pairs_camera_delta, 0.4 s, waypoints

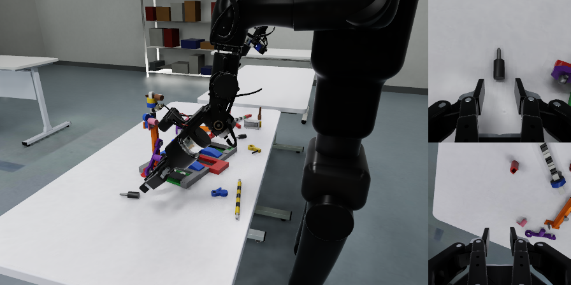R 48 -298 1377, -48 78 39, 19 53 -83, 31. L -175 108 813, -70 61 36, 12 -39 91, 39. Camera 470, 0 -92 -40

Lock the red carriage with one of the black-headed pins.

R: position x=+0 y=+0 z=+0 rotation rx=+0.0 ry=-0.1 rz=+0.0 grip=-1 | L: position x=-33 y=+25 z=+13 rotation rx=+0.1 ry=-0.4 rz=+0.1 grip=-1
